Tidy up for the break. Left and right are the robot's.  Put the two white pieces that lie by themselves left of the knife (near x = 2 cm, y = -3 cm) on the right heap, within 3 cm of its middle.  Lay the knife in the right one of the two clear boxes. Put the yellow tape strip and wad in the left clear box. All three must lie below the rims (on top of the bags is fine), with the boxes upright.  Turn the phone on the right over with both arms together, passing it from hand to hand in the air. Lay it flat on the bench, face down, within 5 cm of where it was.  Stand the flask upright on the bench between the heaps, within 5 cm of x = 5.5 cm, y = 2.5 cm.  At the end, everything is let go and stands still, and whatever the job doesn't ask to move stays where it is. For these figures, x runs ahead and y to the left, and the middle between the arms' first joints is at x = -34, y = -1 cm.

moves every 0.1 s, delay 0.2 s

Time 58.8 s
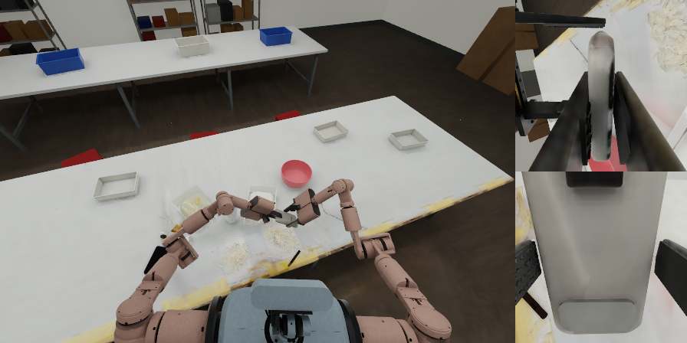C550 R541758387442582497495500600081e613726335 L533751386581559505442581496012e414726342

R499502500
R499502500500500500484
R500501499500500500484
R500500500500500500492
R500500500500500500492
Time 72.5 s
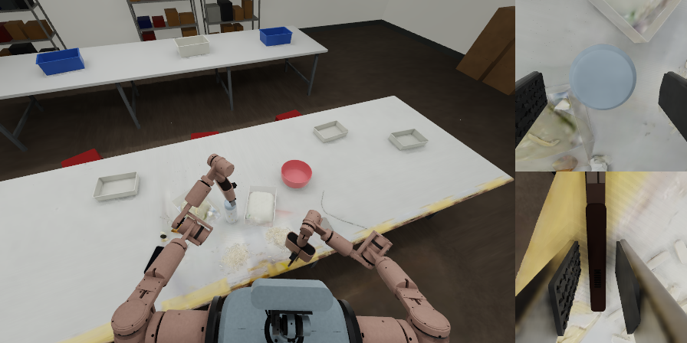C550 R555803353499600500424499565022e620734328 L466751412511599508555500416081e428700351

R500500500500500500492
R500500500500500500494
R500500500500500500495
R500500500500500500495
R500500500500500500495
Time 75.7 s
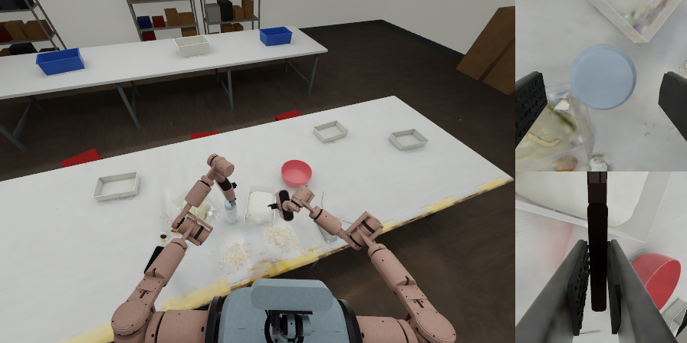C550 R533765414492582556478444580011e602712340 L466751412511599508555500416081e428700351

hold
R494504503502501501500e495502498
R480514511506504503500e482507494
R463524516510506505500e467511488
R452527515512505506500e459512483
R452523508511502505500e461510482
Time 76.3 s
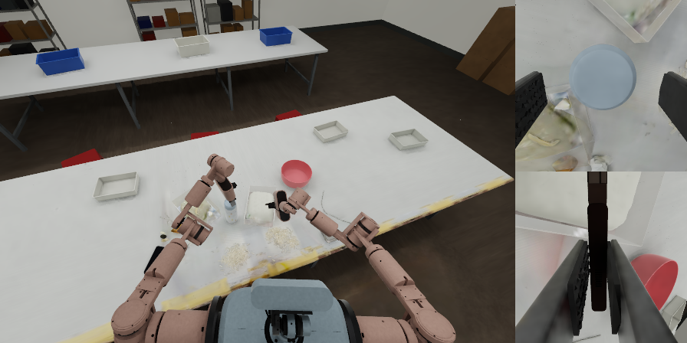C550 R528768418492579561484438577011e598713338 L466751412511599508555500416081e428700351

R465515502507500503500e473506487
R483506499503499501500e488503494
R496501499
hold
hold
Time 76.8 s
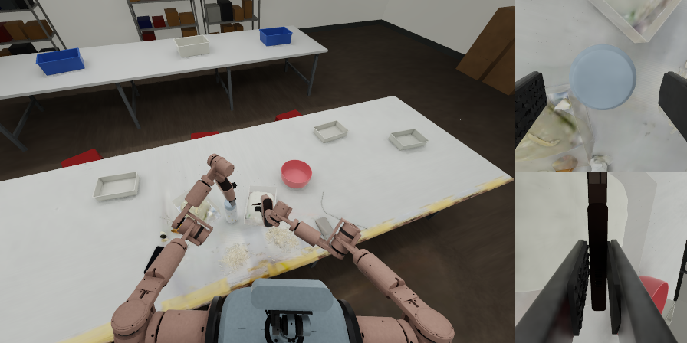C550 R512776422490570571491428569011e584717333 L466751412511599508555500416082e428700351

hold
R500505500
R500510500
R500513500
R500514500
R500513499
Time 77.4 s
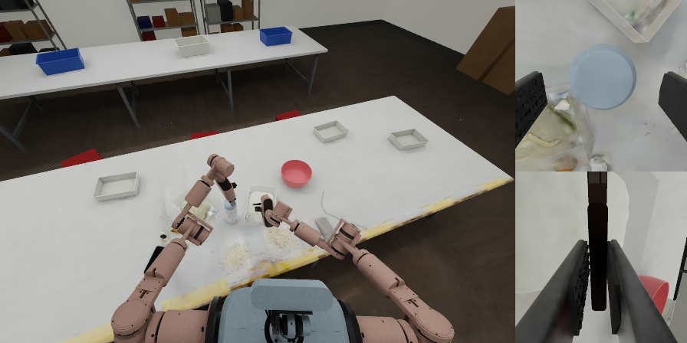C550 R513778422490569571491428569011e584718332 L466751412511599508555500416082e428700351

R500512499
R500512500
R500512500
R500508499500500500514
R499503499500500500513
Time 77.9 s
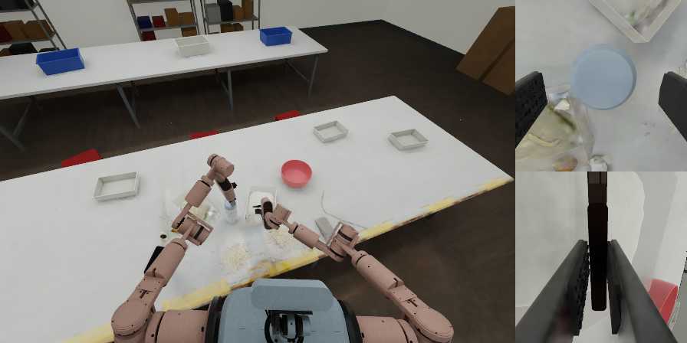C550 R513785422490569571491428569011e583720331 L466751412511599508555500416082e428700351

R499500500500500500505
hold
hold
hold
R500496500
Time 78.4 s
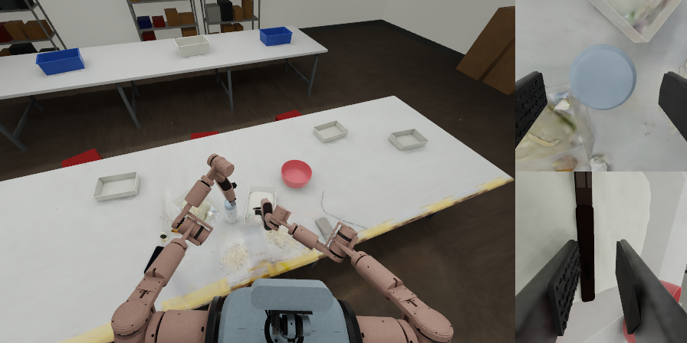C550 R513786422490569571490428569024e583720330 L466751412511599508555500416082e428700351

R500491500
R500489500
R500489500
R501489501500500500510
R501489501500500500510
R500489500
R500489500
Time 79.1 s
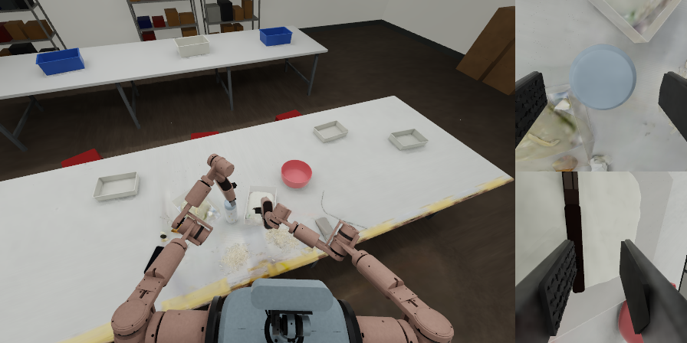C550 R513782422491570571490428569031e584719331 L466751412511599508555500416082e428700351

R500488500
R501489501
R500493501
R500498500
hold
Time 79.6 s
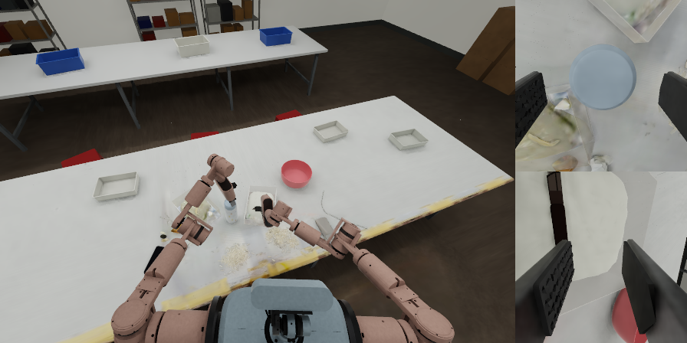C550 R513776422491570571491428569033e584717333 L466751412511599508555500416082e428700351

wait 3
R502501494497503502500e501500501
R505504475489510507500e503500501
R508506454481516511500e505500502
R510505441478518511500e505500503
R510502442480516508500e505499502
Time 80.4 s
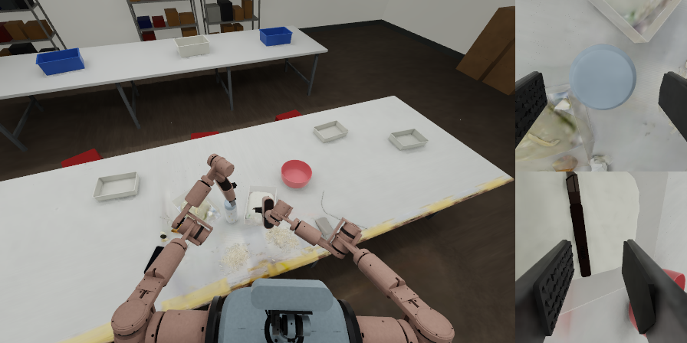C550 R514777414492576564503436577033e585717333 L466751412511599508555500416082e428700351

R507499460486510504500e502499501
R503498484494504501500e500499501
R500499497
hold
hold
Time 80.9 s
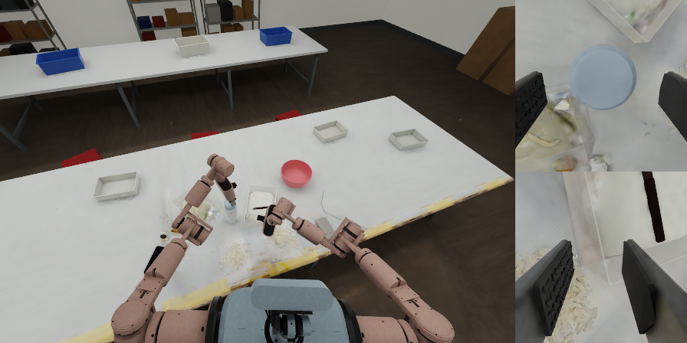C550 R517777395494589546525457587033e587717334 L466751412511599508555500416082e428700351

hold
R502505490497502501500e502503499
R507516465488509503500e504509497
R513526435479516504500e506516495
R519529415474519502500e508521492
R523523411473519500500e508522491
R522514422477516498500e507519492
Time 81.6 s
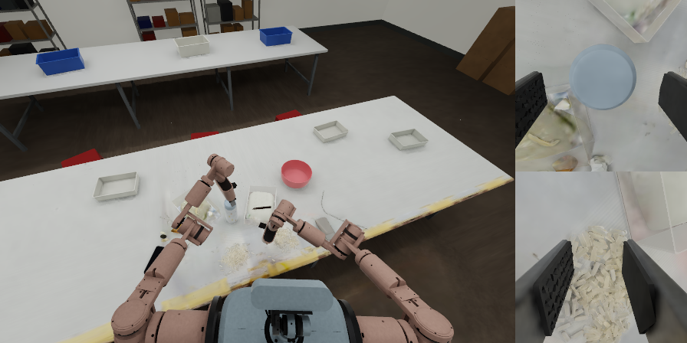C550 R520784376496596527542477588033e588720332 L466751412511599508555500416082e428700351

R515507449485509498500e505512494
R507502480494503499500e502505497
R502500496
hold
hold
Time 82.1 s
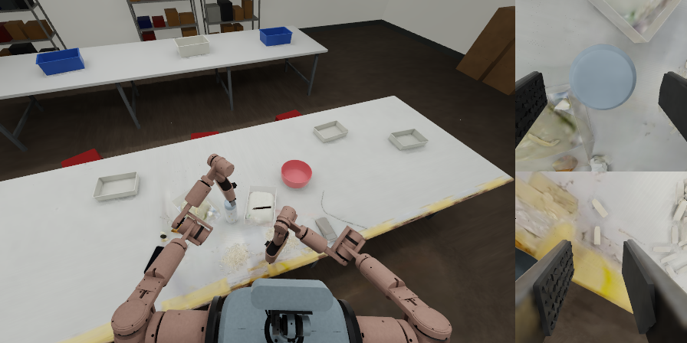C550 R527789349500600500558500581033e590727329 L466751412511599508555500416082e428700351

hold
R500505500500500500495
R500510500500500500495
R500512500500500500495
R500512500500500500495
R500513500500500500495
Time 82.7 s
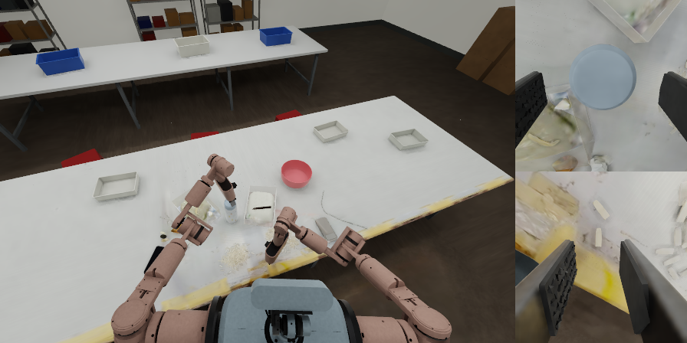C550 R526792349499600500559500581028e591728329 L466751412511599508555500416082e428700351

R500513500
R501512499
R501512499
R501512500e502499501
R500511500e502498502
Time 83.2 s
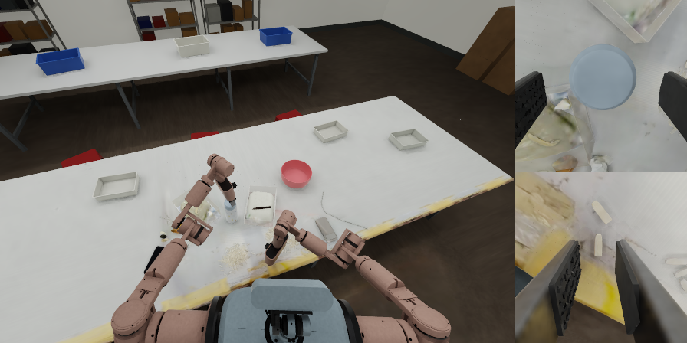C550 R526797349499600500559500581023e591730327 L466751412511599508555500416082e428700351

R500508500
R500505501
R500504500
R500503500
R501503500
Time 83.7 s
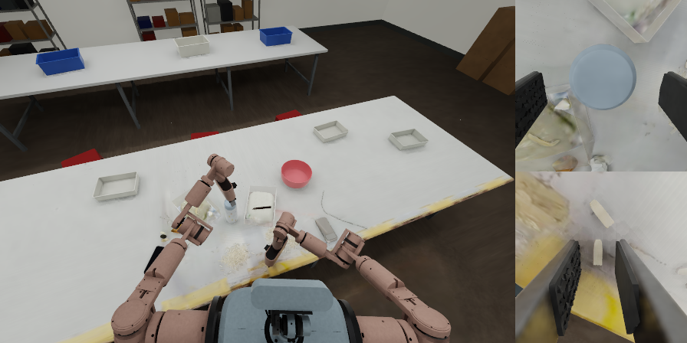C550 R526802349499600500559500581023e592731327 L466751412511599508555500416082e428700351

R500503500
R500502500
R500502500
R500501500500500500495
R500501500500500500495
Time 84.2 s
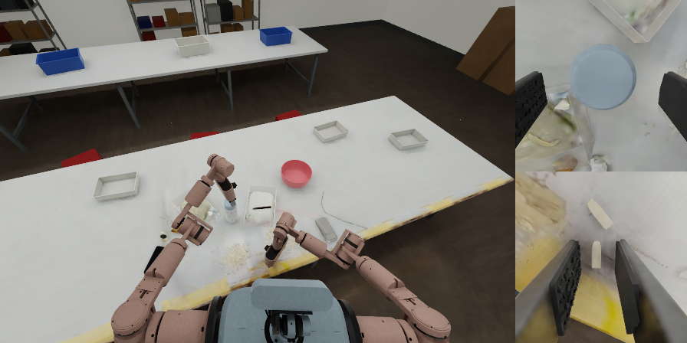C550 R526803349499600500559500581023e592731327 L466751412511599508555500416082e428700351

R500500500500500500495
R500500500500500500495
R500500500500500500495
R500500500500500500495
R500500500500499500495
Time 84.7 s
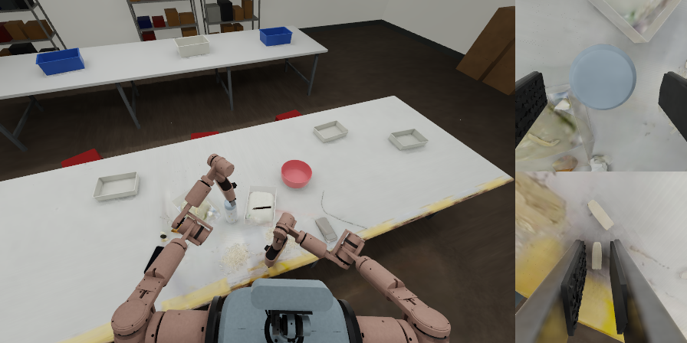C550 R526803349499600500559500581014e592731327 L466751412511599508555500416082e428700351

R500500500500499500495
R501500500500500500495
R500500500500500500495
R500501500500500499495
hold
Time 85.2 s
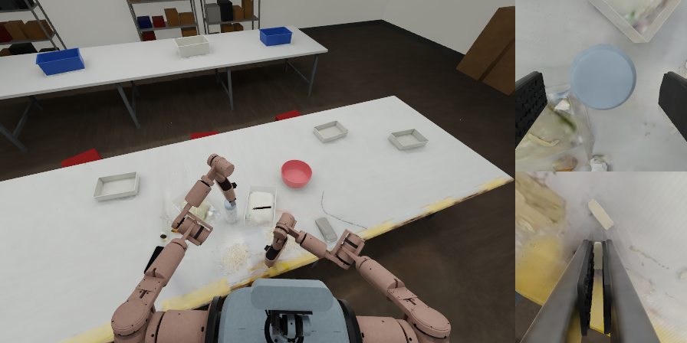C550 R526803349499600500558500581005e592731327 L466751412511599508555500416082e428700351

hold
R501496500500500500507
R501492500
R500490501
R499489501
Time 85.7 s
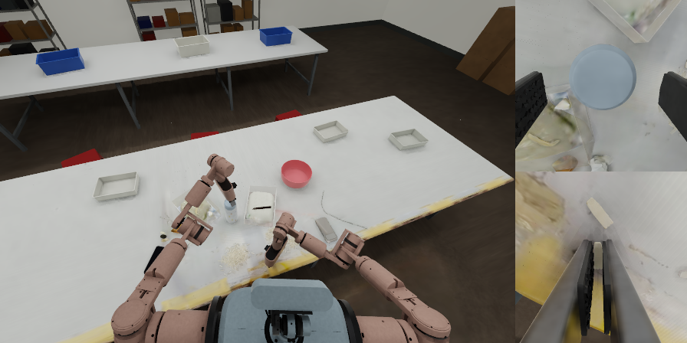C550 R527803349501600500558500581005e592731327 L466751412511599508555500416082e428700351

R500489500
R500489500
R500489500e502491506
R499489500e502491507
R500494501
